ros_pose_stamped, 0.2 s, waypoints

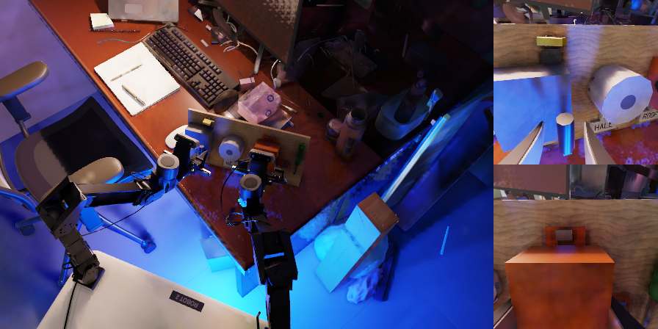R 510 -64 119, 98 10 -16, 10 -99 0, 72. L 448 130 134, 93 -17 -31, -15 -98 8, 38. Camera -153 -269 1244, 47 19 -86, 37 -93 0
right_pose: {position: {x: 0.5104, y: -0.0643, z: 0.1192}, orientation: {x: -0.761, y: -0.038, z: -0.646, w: 0.034}}
right_gripper: {position: 0.0720}
left_pose: {position: {x: 0.4483, y: 0.1299, z: 0.1342}, orientation: {x: 0.809, y: -0.038, z: 0.581, w: 0.078}}
left_gripper: {position: 0.0376}

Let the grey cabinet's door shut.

right_pose: {position: {x: 0.5104, y: -0.0635, z: 0.1186}, orientation: {x: -0.761, y: -0.039, z: -0.647, w: 0.034}}
right_gripper: {position: 0.0878}
left_pose: {position: {x: 0.4483, y: 0.1300, z: 0.1342}, orientation: {x: 0.809, y: -0.038, z: 0.581, w: 0.078}}
left_gripper: {position: 0.0378}
